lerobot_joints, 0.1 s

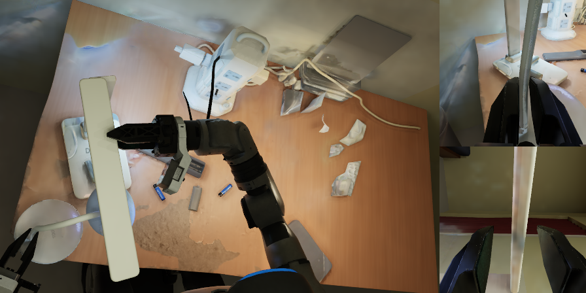R joints -82 -8 21 43 -29 -60 29, 298 153 319, -5 100 -1, -2 1 100, 37. L joints 38 38 34 -5 -49 -19 -57, 165 276 139, 87 -47 -11, -48 -87 -5, 9. Camera 156 211 867, 21 -38 -90, -8 -93 37
{"right_j1.pos": -81.8, "right_j2.pos": -8.4, "right_j3.pos": 20.7, "right_j4.pos": 43.3, "right_j5.pos": -29.3, "right_j6.pos": -59.7, "right_j7.pos": 29.5, "right_grip.pos": 45, "left_j1.pos": 38.0, "left_j2.pos": 37.7, "left_j3.pos": 34.1, "left_j4.pos": -4.7, "left_j5.pos": -49.1, "left_j6.pos": -19.4, "left_j7.pos": -57.0, "left_grip.pos": 11}

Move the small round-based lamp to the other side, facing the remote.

{"right_j1.pos": -73.8, "right_j2.pos": -14.7, "right_j3.pos": 20.3, "right_j4.pos": 34.7, "right_j5.pos": -14.4, "right_j6.pos": -58.9, "right_j7.pos": 41.4, "right_grip.pos": 46, "left_j1.pos": 36.8, "left_j2.pos": 38.9, "left_j3.pos": 32.6, "left_j4.pos": -5.6, "left_j5.pos": -48.5, "left_j6.pos": -18.9, "left_j7.pos": -57.1, "left_grip.pos": 0}
